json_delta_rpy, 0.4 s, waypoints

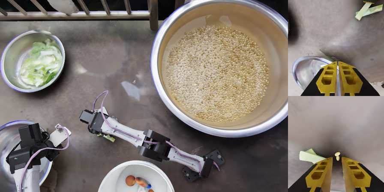R 378 -1 19, 1 1 -100, 8 -100 -1, 21. L 405 219 173, 19 -4 -98, -93 -32 -17, 2. Camera 192 -170 1083, 23 -5 -97, -47 -88 -7

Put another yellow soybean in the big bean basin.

{"right": {"position": {"x": -3.7, "y": -1.0, "z": -7.9}, "rotation": {"roll": -0.7, "pitch": 0.6, "yaw": 0.0}, "grip": 0.09}, "left": {"position": {"x": -0.2, "y": 0.0, "z": 0.0}}}
